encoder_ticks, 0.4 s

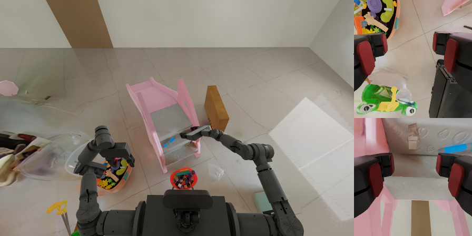R joints 3 98 103 43 23 16 132, 738 -40 436, 54 36 -76, -55 84 1, 106. L joints -149 -61 126 -112 -72 133 -66, 384 441 520, 1 2 -100, 1 -100 -2, 106. Camera -65 25 1623, 63 2 -77, 2 -100 -1
2088,3164,3215,2533,2308,2227,3547,106,355,1354,3485,770,1232,3562,1301,106

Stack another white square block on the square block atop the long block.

2104,3159,3228,2568,2306,2206,3534,106,355,1354,3485,770,1232,3562,1301,106
